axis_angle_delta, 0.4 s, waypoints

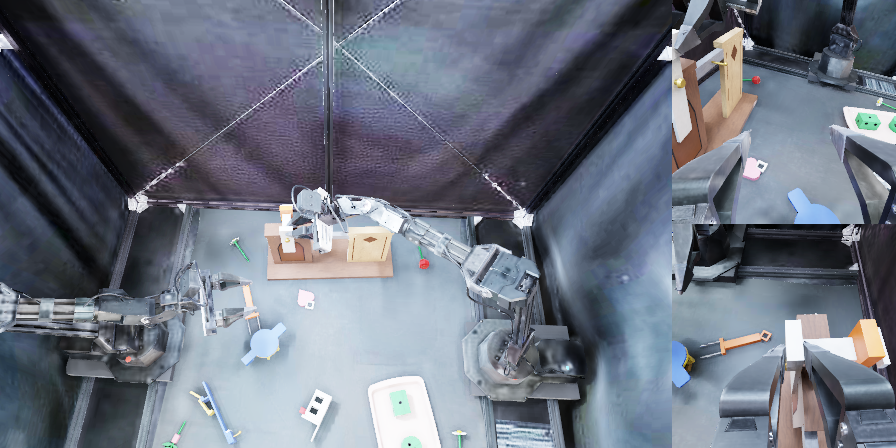R 237 89 258, -5 86 -51, 100 8 2, 11. L 77 168 237, 27 -95 -15, -94 -29 18, 62. Camera -240 -37 1267, 44 1 -90, 4 -100 1

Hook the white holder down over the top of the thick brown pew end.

right position: 0.2 0.0 -2.9; rotation: -0.84 0.54 0.01 1.8; gripper: 0.0
left position: 0.0 0.0 0.0; rotation: -0.67 -0.71 0.22 0.1
